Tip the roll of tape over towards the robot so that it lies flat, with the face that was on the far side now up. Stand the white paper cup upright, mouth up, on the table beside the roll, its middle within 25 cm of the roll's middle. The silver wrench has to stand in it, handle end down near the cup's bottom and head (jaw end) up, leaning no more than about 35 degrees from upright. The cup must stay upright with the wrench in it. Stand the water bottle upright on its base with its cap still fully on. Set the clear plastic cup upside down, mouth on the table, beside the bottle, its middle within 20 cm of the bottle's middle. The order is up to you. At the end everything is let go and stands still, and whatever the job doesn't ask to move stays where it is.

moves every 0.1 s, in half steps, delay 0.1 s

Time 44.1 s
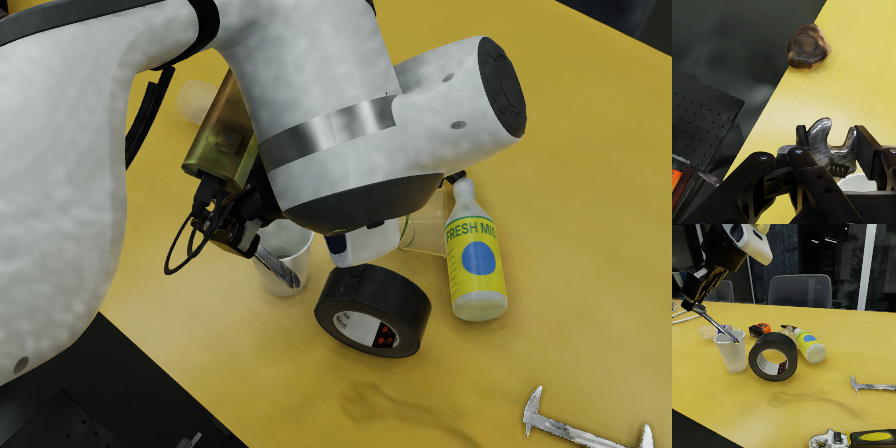C556 R469649356429566524526493596039e439566258

R494446559514492525490
R494446557516492523490
R495446553515492521490
R495448547515492519490
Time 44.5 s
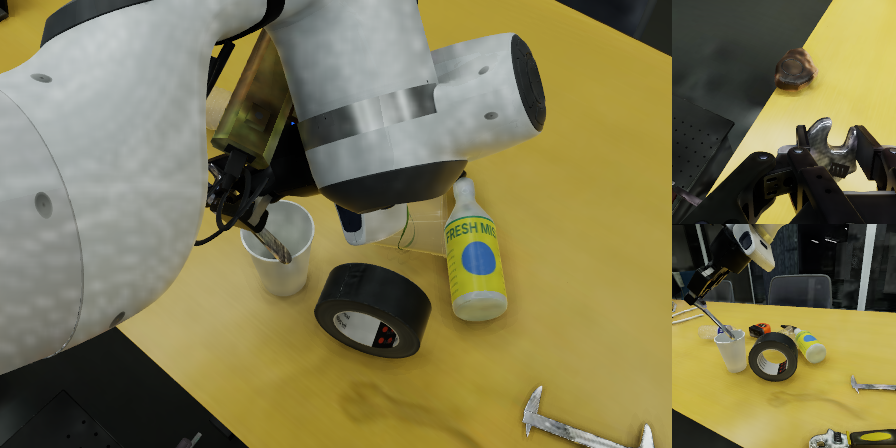C556 R469647362423559525526492596039e446565263

R496450540513492517490
R495452538512492516490
R495452536512492516490
R495452536512492516490
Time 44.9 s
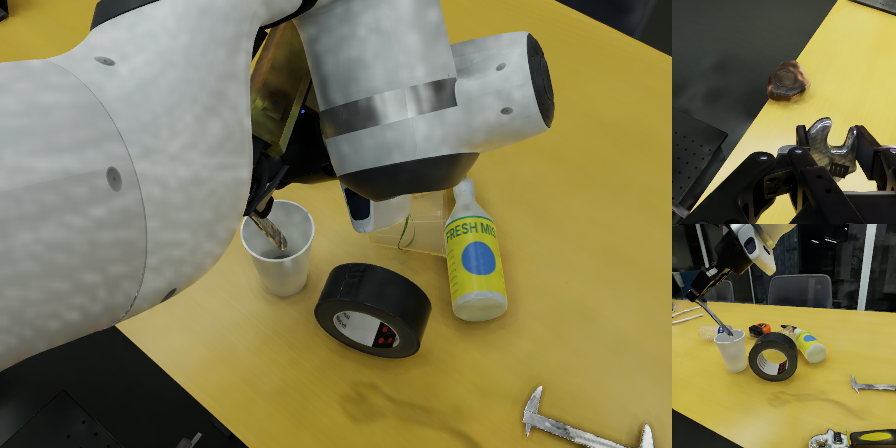C556 R469647365421556525525492596039e449565265

R496452532512494514490
R494454526511494512490
R495454522510494508490
R494456518512494507490
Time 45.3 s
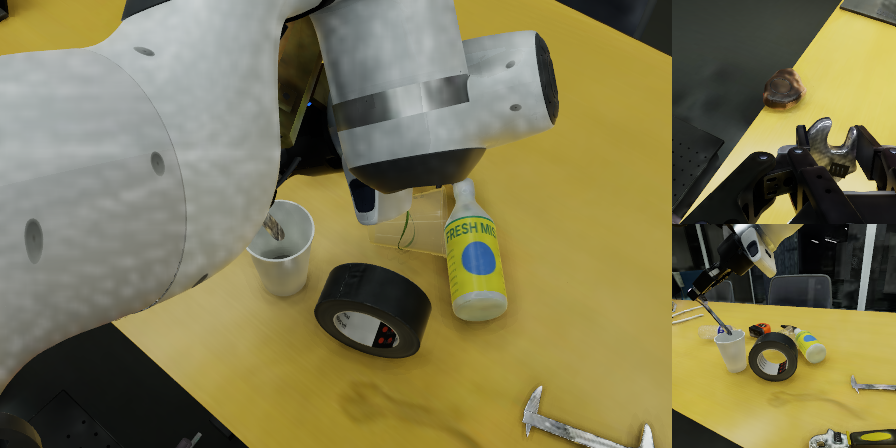C556 R469646367419553525525492597039e452565267

R494456516512496505490
R493456514510496506490
R493456514510496506490
R495462512507496504490
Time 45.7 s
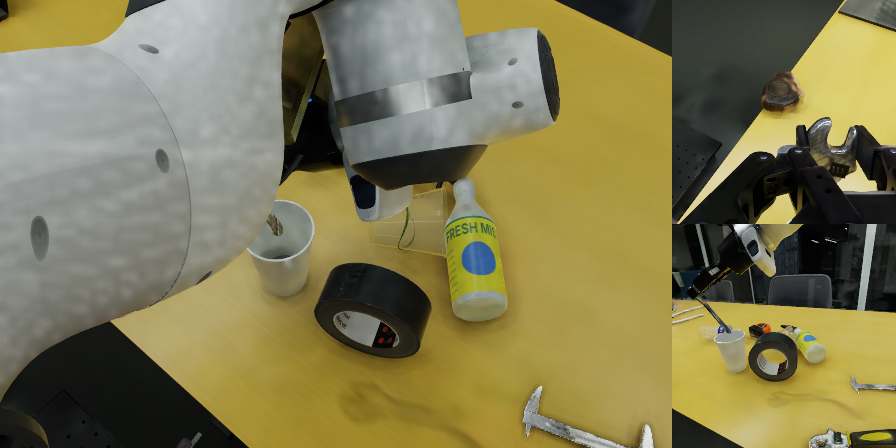C556 R469644368418551525524491597039e452565267

R498476509505498503490
R499488504
hold
hold
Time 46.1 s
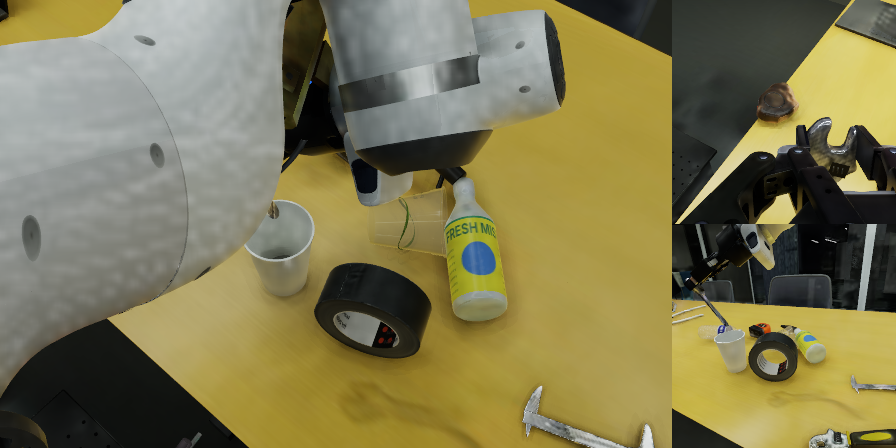C556 R468640369417550526523489597039e453565267

R500504500
hold
hold
hold
hold
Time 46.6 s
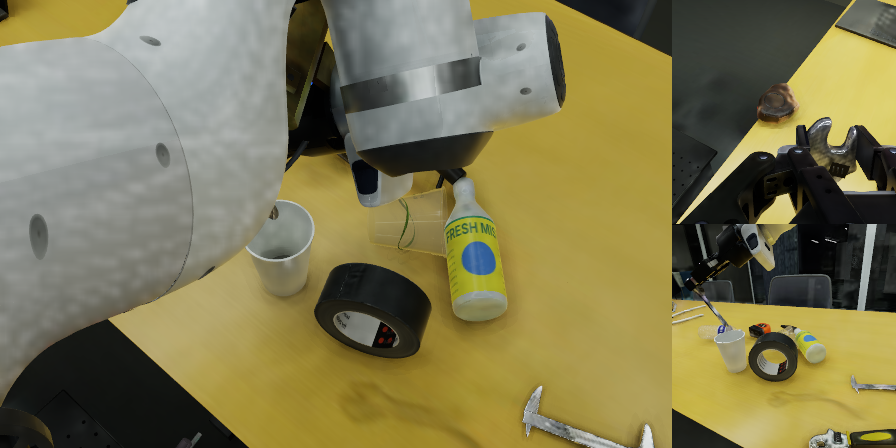C556 R468641369417549526523489597039e454566267

hold
R505530497
R513558495
R513562495502500500490
R519580493
R523592492
R521578493
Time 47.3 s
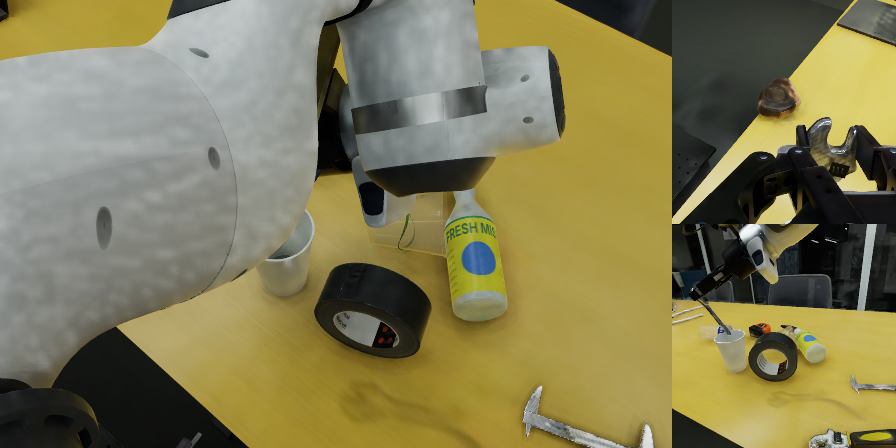C556 R470651368416547526523488596039e458566270

R522584490499500494490
R522584490498498492490
R520578489498498492490
R518572489498498492490
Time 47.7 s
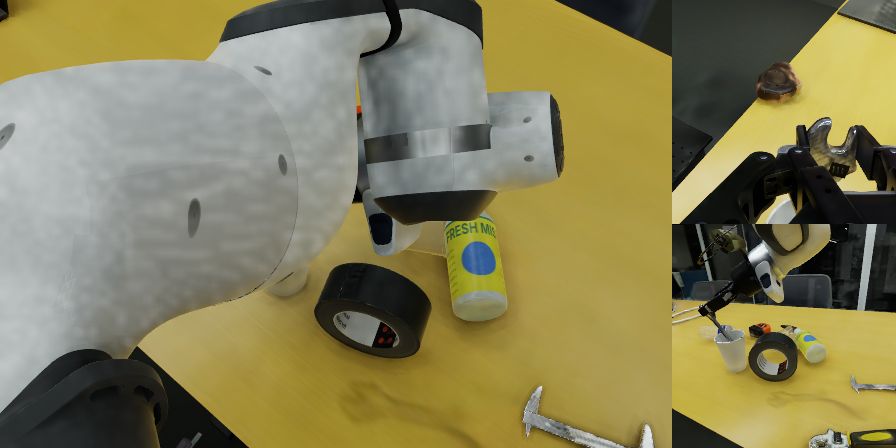C556 R472659368415546526523488596039e462567273

R518566489498498492490
R516560488498498492490
R514552488498498492490
R514546488498498492490
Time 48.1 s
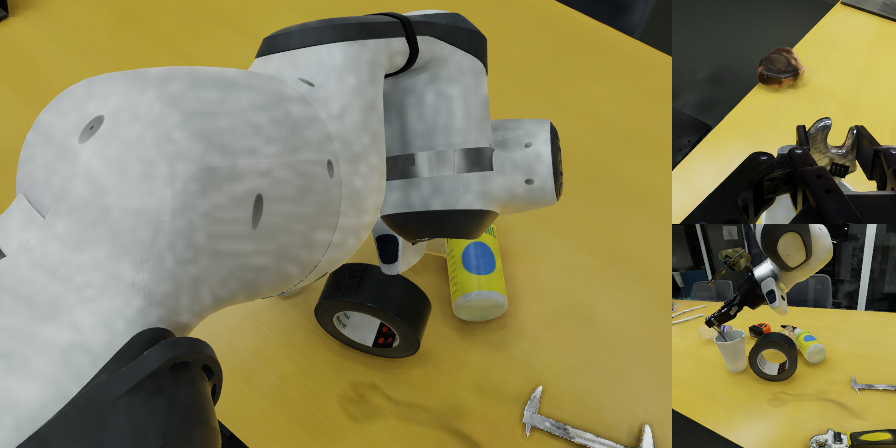C556 R474667368415546526523487597039e466569276

R512540489498500490490
R510532489498500490490
R509530487498498490490
R509532487498498492490
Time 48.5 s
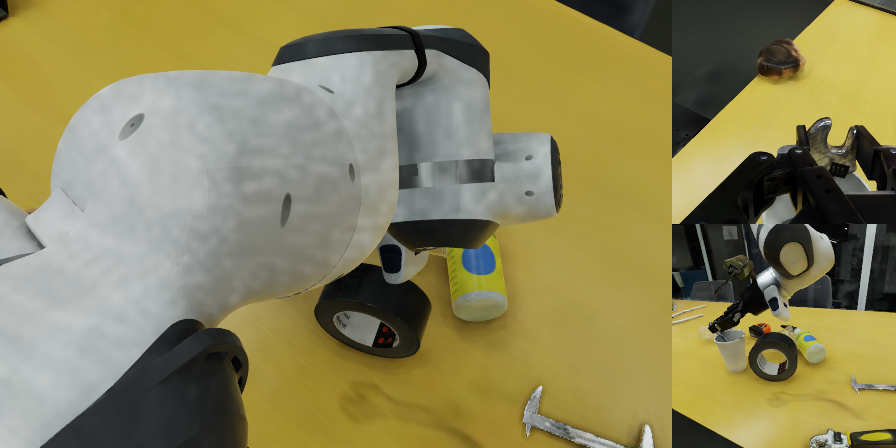C556 R475670368415546526523487596039e468570277

R509534487498498492490
R509532487498498492490
R507528488498498492490
R505522488498500492490
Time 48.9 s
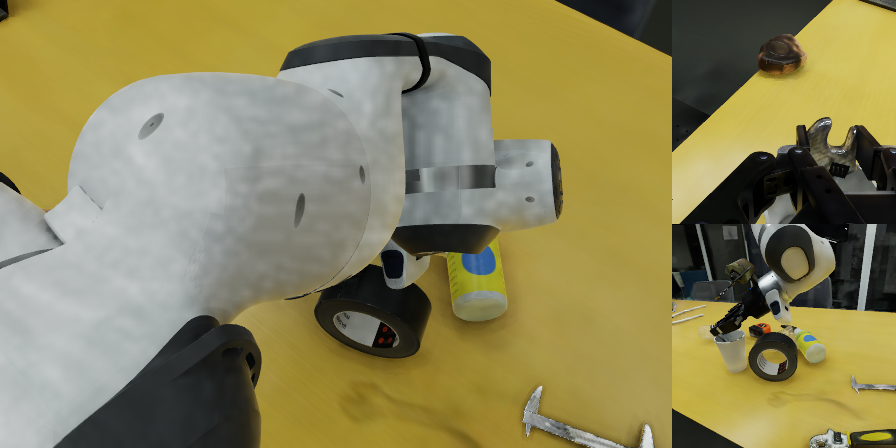C556 R475672367415546526523487596039e469570277

R506518490498500490490
R506518490498500490490
R506518490498500490490
R506518490498500490490
R504516491498500492490
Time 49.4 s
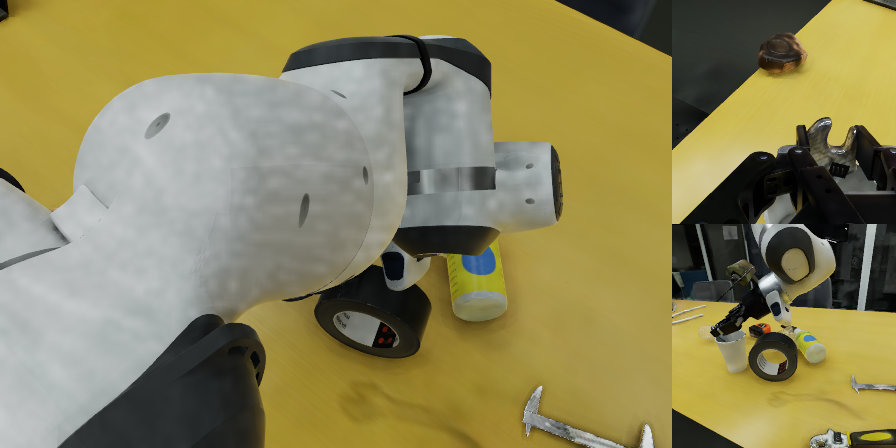C556 R476672367416547526523487597039e469570277

R504516491498500492490
R504514491497500495490
R504514491
R504512493
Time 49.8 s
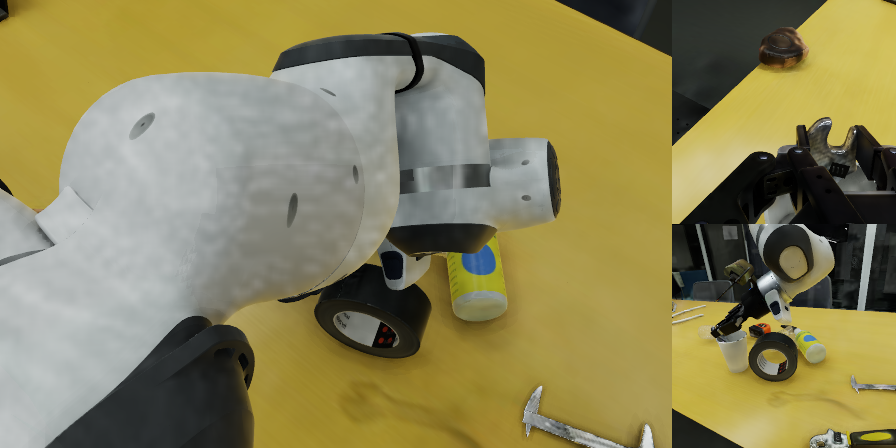C556 R476673367417549526522486597039e468570277

R502512493
R502512493
R502512493
R502512493
R502512493
R502512493
R502512493
R502512493
R502512493
R501504498
R500498502
R500498502498500499518
R500498502498500499518
R500498502498500499518
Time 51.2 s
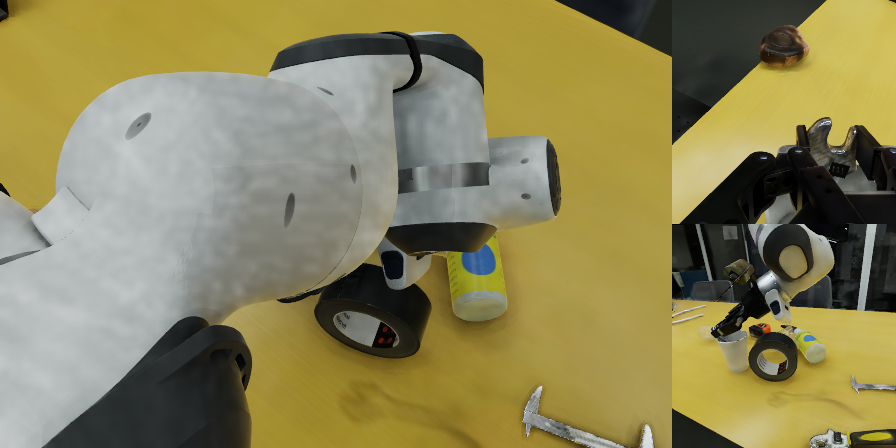C556 R477674367418551526522486597050e468570277

R495492503499500502511
R491486504
R491486504
R491486504
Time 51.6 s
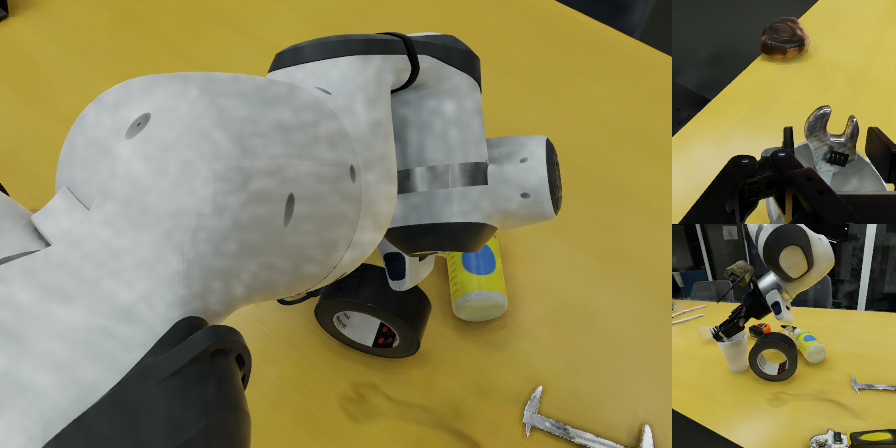C556 R477674367418551525521486597057e468570277

R493486504
R495486503
R497486503
R499488504
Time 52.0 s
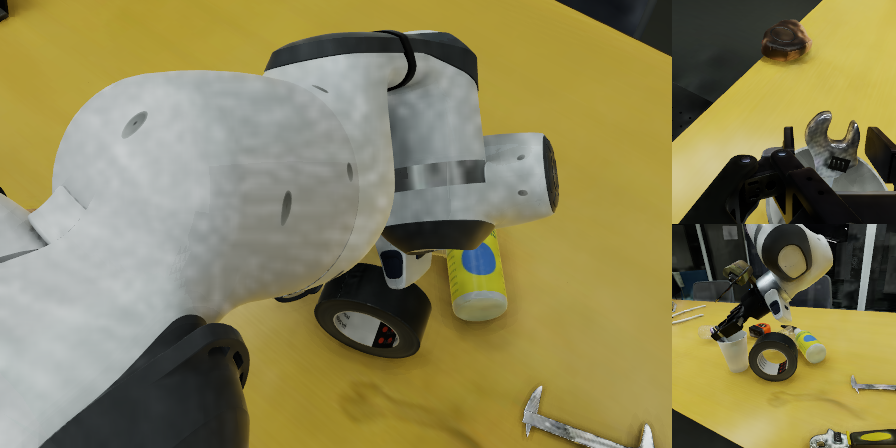C556 R476673367417551525521487597057e468570277

R501492504
R532464494499504496500
R560434483495504489500
R578438474489508474500
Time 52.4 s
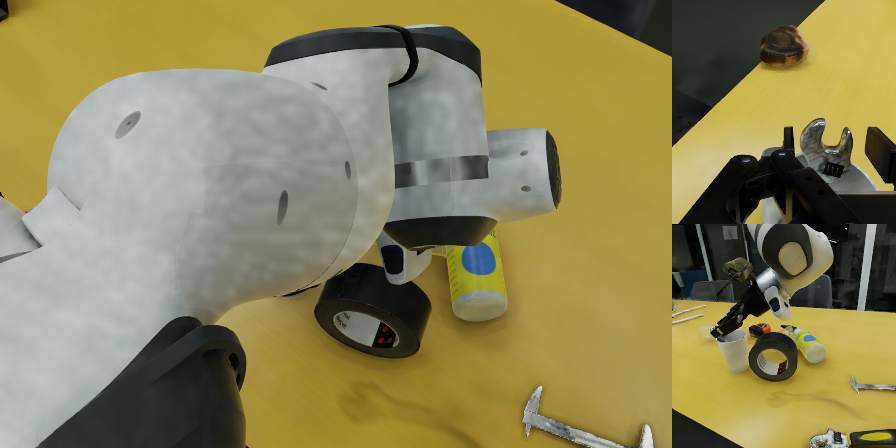C556 R479668367419552526523488596057e466569275

R584456467484508461500
R576486465482510451500
R568508469479510448500
R567522473478512446500
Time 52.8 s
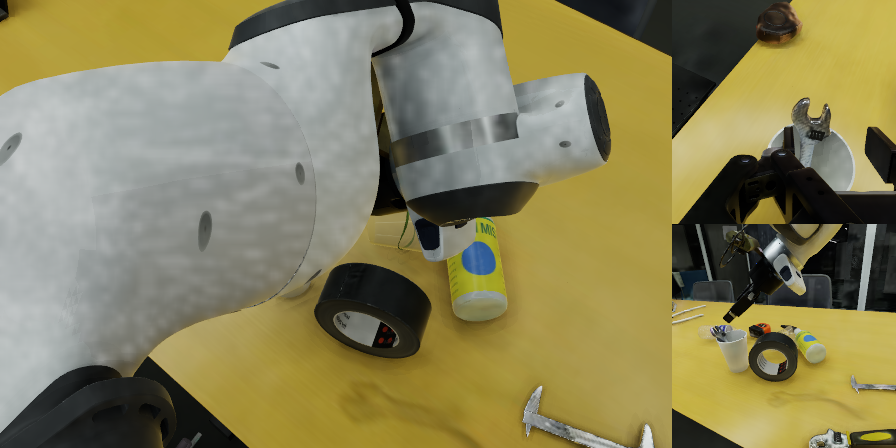C556 R491662364433570525526491596057e460567270

R566530473478510444500
R564532474478510444460
R562532474478510444460
R562530474478508444460
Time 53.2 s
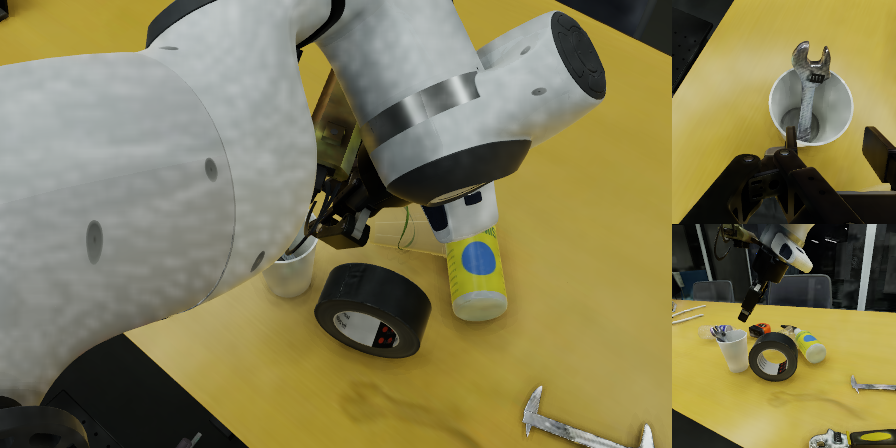C556 R500665361454587519530495595040e453566267

R564528474478508444460
R560526477478506446465
R554522478482504451474
R547520482484504459483
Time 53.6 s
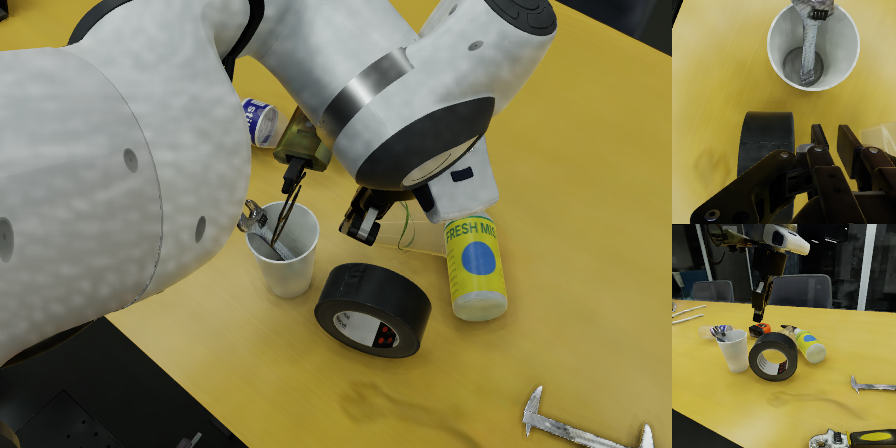C556 R508667358477597510533498594004e449565266

R534516486489502472493
R532516486492500475500
R530516488492498477500
R532516488492498477500
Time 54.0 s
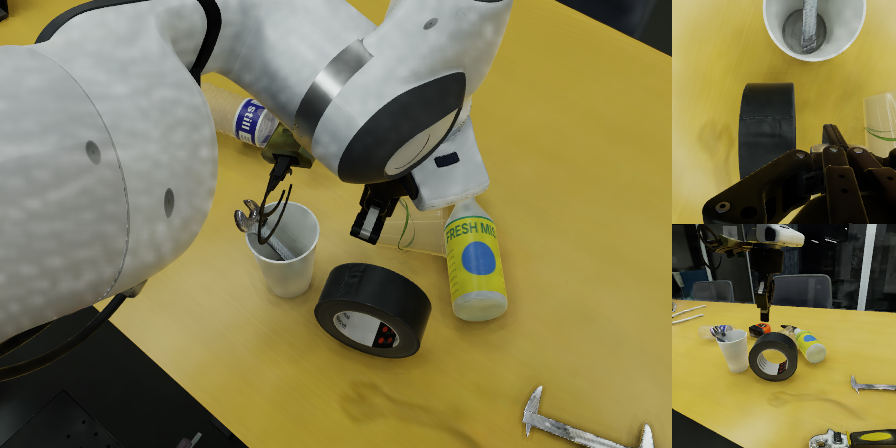C556 R511668357487599505535500594000e448565265

R530514488492498477500
R530514488492498477500
R530514488492498477500
R524512490494496483500
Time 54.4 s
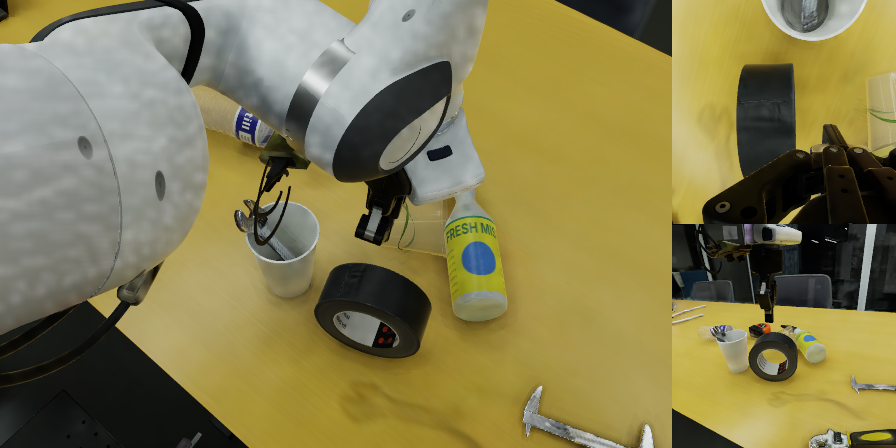C556 R514668356495600501536500593000e447565265

R518510491497496488500
R515510494498496490500
R515510494500496492500
R515510494500494492500
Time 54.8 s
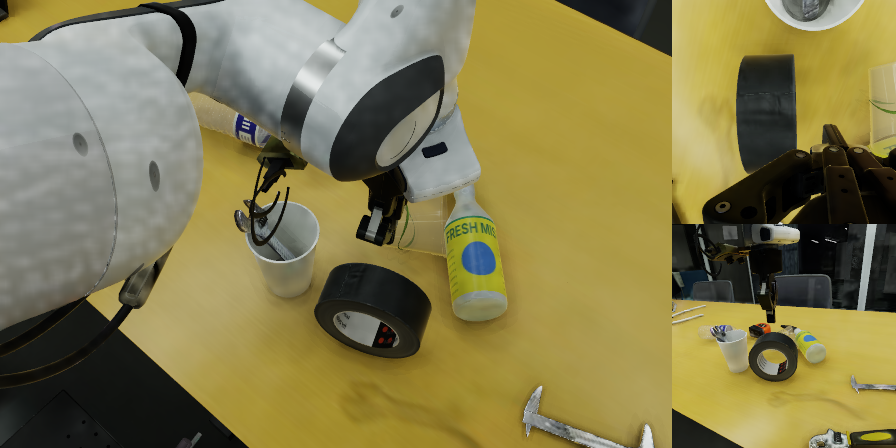C556 R515669356497600500537501593000e447565266

R513510495500494492500
R509508496499494494500
R505504497
hold
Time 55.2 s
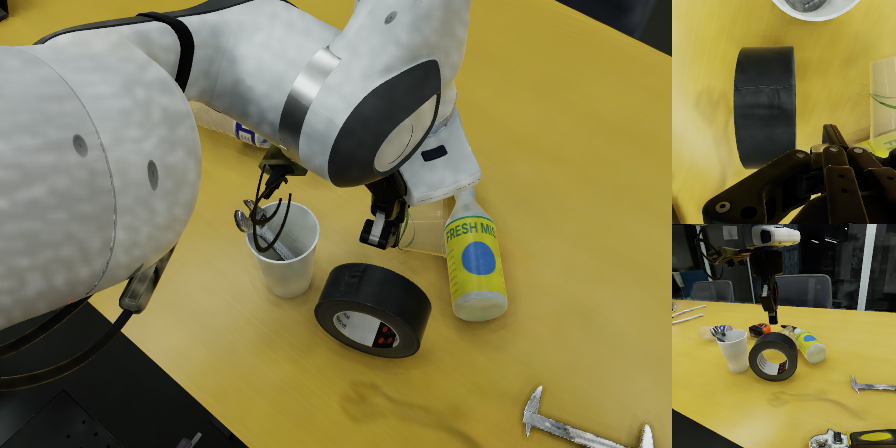C556 R516670355500600500536500593000e447565266

hold
hold
hold
hold
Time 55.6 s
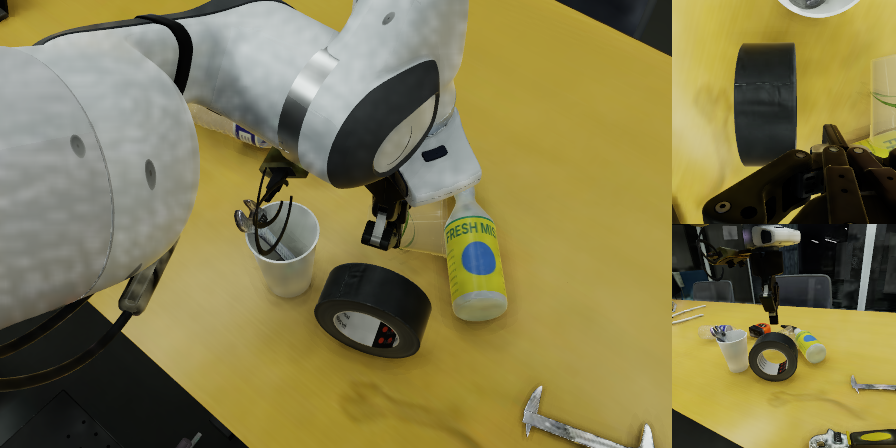C556 R516669355500600500534500594000e447565266

hold
hold
R500524500
R502548500
R495554481500502502500
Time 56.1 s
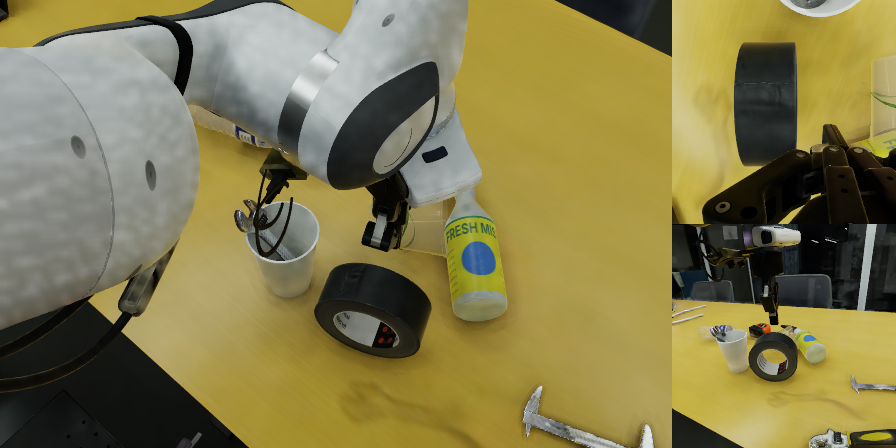C556 R516671355501600500534500594000e447565266

R489552464
R482534451
R479516448
R477502448
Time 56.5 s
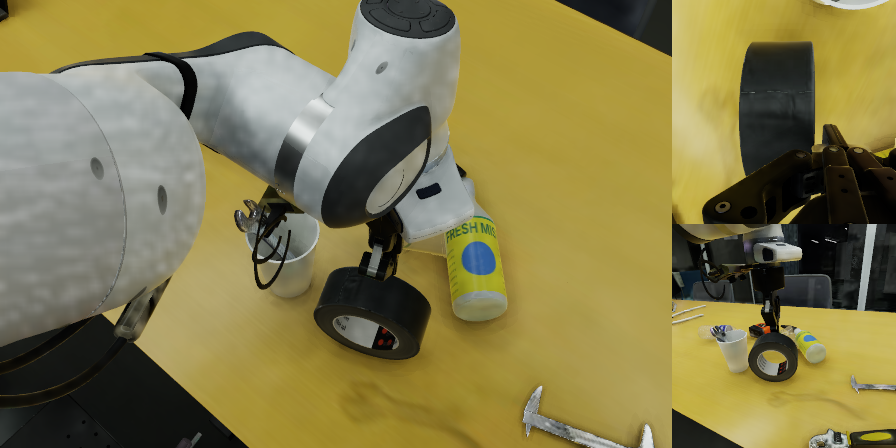C556 R515678348500600498534501594000e445565264

R480494462
R480494468
R481496474
R482498476
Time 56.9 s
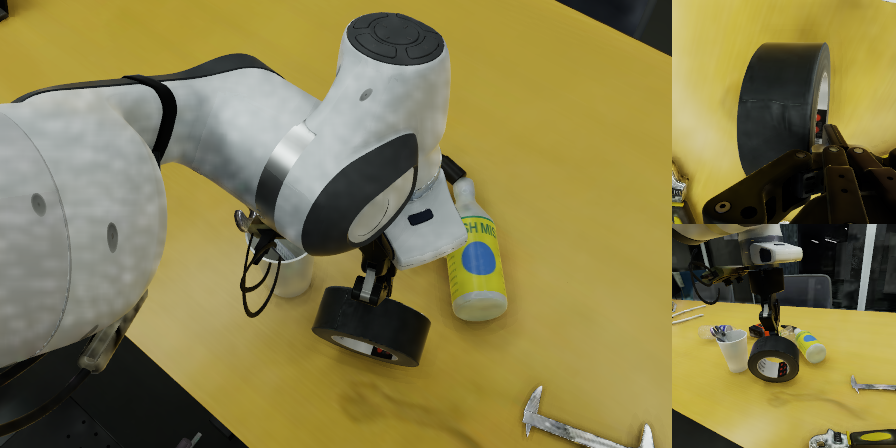C556 R513678343501600498534501594000e440565261

R483498480
R483498482505502503500
R482496484505502503500
R482496486505502503500
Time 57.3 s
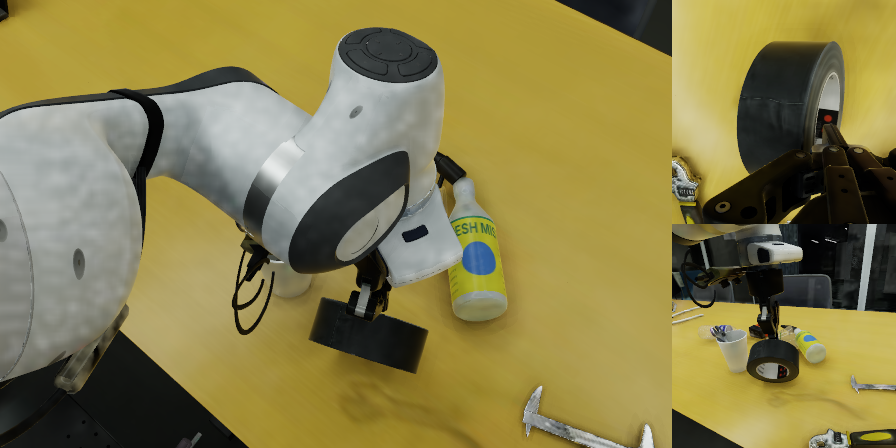C556 R512678339501600498534501594000e438566260

R484496492505502503500
R487496497505502505500
R488496503505502505500
R489496505505500505500
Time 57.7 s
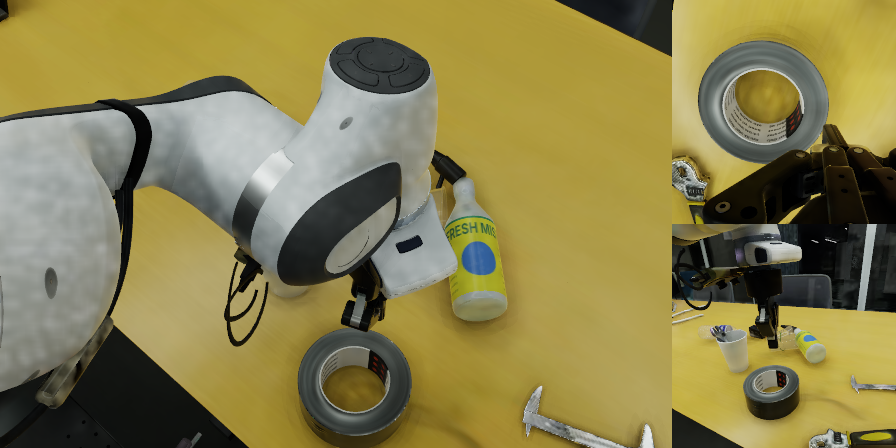C556 R512678337502600498535501594000e435566258

R489496507505500505500
R489496507505502505500
R491498506
R493498506
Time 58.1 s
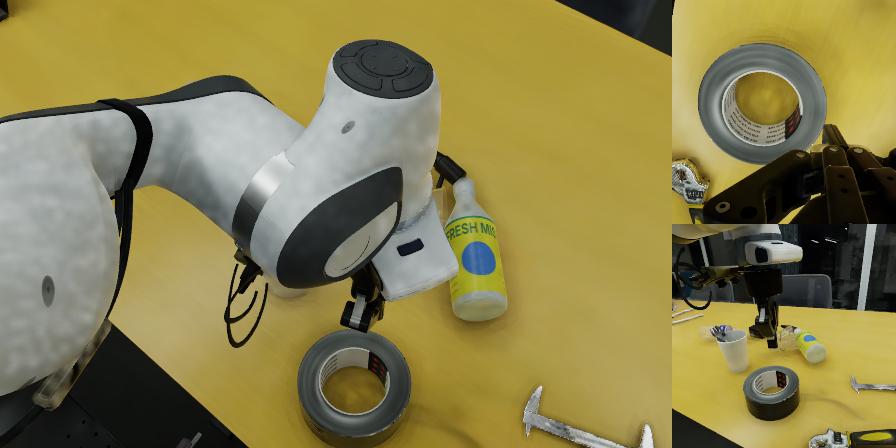C556 R511678338500600500535500594000e435566258

R495500503
hold
hold
hold
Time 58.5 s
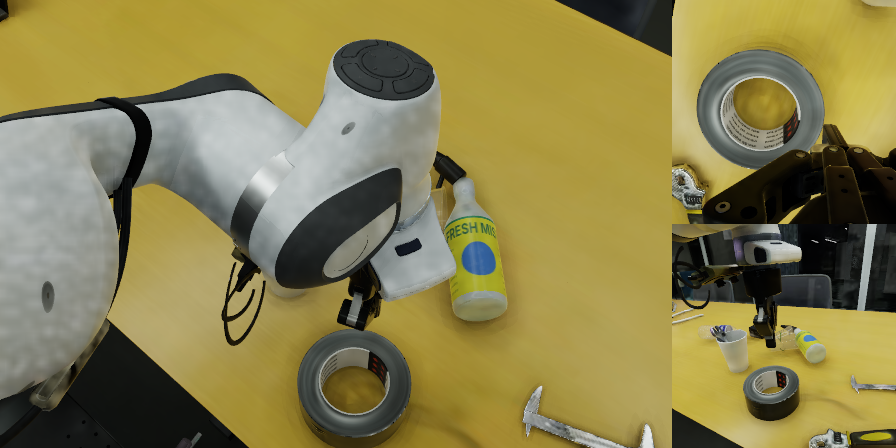C556 R510678338500600501535500594000e436566257

hold
R501484506500484502500
R501470512501470504500
R502468518502458508500
R501470522500452510500
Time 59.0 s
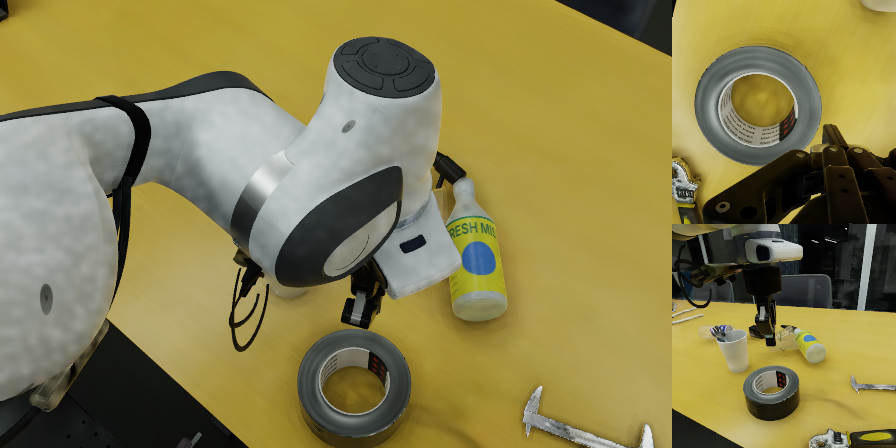C556 R511675340499600502521498598000e436566256

R502478524499448513500
R502486526498446515500
R503492530496444516500
R506498532494444516500
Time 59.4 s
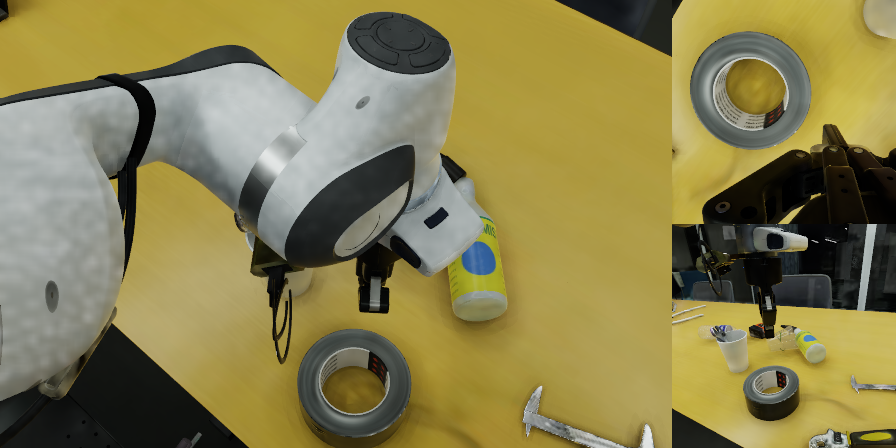C556 R510672342495600502494497600000e439565257

R508500533492444516500
R510502533491444515500
R512502530491444515500
R515504527489444513500
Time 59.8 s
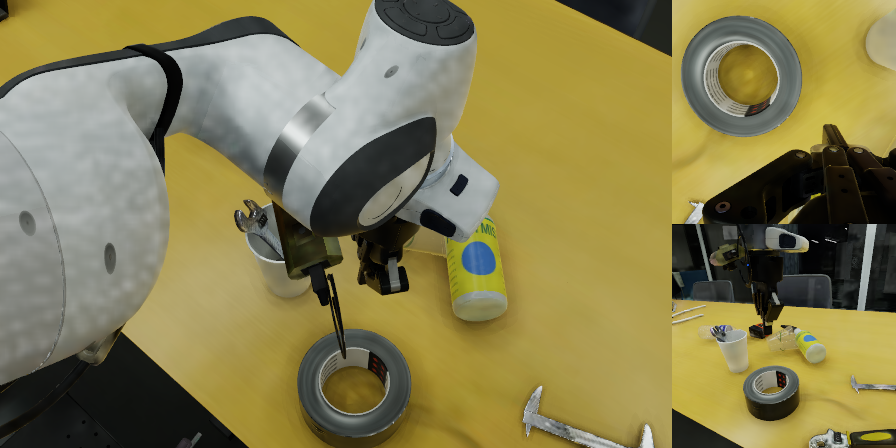C556 R510672346489599500470497595000e444565260

R516504525488444511500
R519504526486444510500
R519506526486444510540
R521506526485444508540
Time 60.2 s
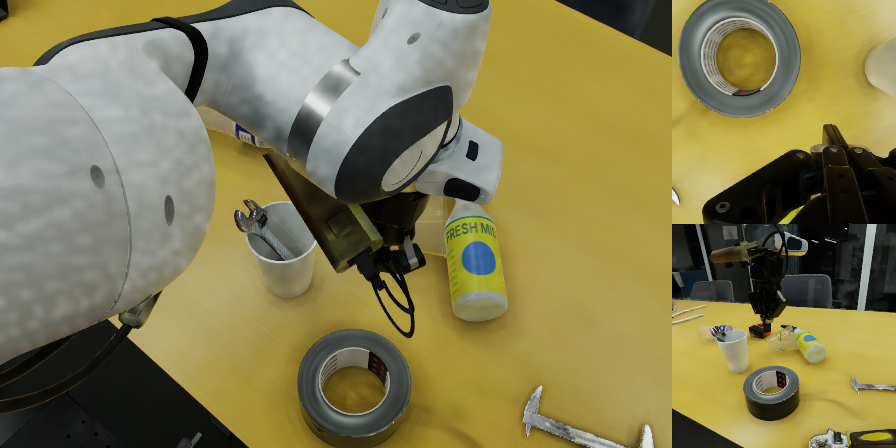C556 R510672350485599493442497581008e450565265

R521506526485442508540
R520506524483442508540
R520506524483444506540
R521508526483444506540
